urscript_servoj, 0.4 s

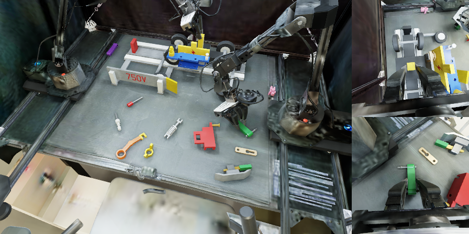R joints -8 16 39 22 74 -162, -53 -276 14, -44 -54 -72, -78 63 0, 21. L joints 36 28 -16 -26 50 47, 281 -48 149, -1 -58 -81, -100 1 0, 22. Camera -563 -161 708, 57 15 -81, 25 -97 -1
servoj([-0.1377, 0.2767, 0.6858, 0.3926, 1.2952, -2.8302]) # right
rq_move(163) # right
servoj([0.6269, 0.4873, -0.2708, -0.4466, 0.8753, 0.8186]) # left
rq_move(160) # left

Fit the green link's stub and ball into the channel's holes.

rq_move(213) # right
servoj([0.5901, 0.5556, -0.3632, -0.4167, 0.9029, 0.7627]) # left
rq_move(186) # left
